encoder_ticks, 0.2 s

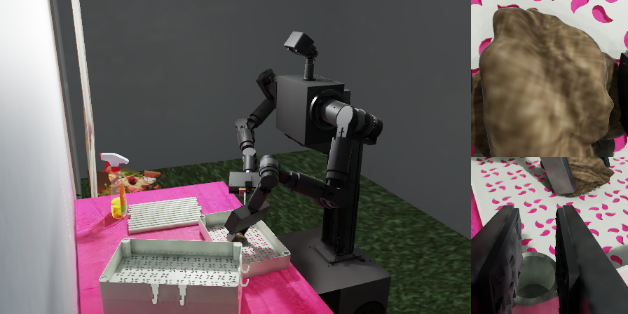R joints 147 -113 -16 47 -13 -10 -95, 383 258 69, 35 85 -38, 93 -38 1, 12. L joints -113 -67 102 -95 -50 92 45, 475 382 21, 21 -45 -87, -90 -43 0, 53. Camera 943 1682 825, -32 -88 -34, -94 34 0
3719,762,1865,2580,1899,1931,962,12,758,1280,3212,968,1477,3099,2563,53

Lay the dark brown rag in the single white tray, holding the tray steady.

3719,762,1865,2580,1899,1931,962,12,759,1280,3212,968,1477,3098,2563,49
